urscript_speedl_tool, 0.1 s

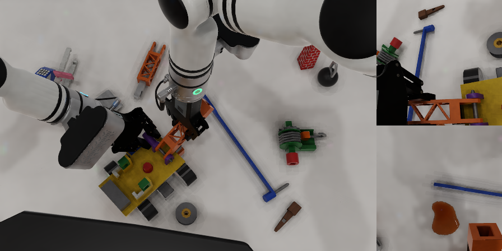R -8 659 265, -5 100 -6, 67 -1 -74, 27. L -72 687 255, 57 82 5, -65 50 -57, 21. Camera 756, 0 93 38, 100 0 0

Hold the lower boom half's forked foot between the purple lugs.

speedl(in_tool([0.008, 0.004, 0.006, -0.01, -0.21, 0.04]), a=5) # right
rq_move(193) # right
speedl(in_tool([-0.006, -0.008, -0.097, -0.02, -0.05, 0.04]), a=5) # left
rq_move(147) # left
